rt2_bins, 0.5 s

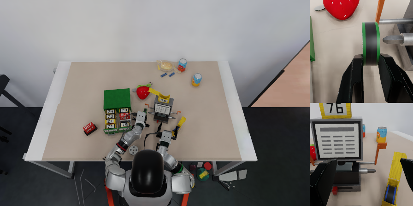R 316 -93 145, 98 -20 1, -20 -98 0, 79. L 417 58 53, 89 -17 -43, -19 -98 -1, 17. Camera -108 -15 1107, 51 1 -86, 5 -100 2

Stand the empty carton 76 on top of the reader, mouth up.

0 128 128 128 128 128 128 13 131 122 129 126 130 128 213
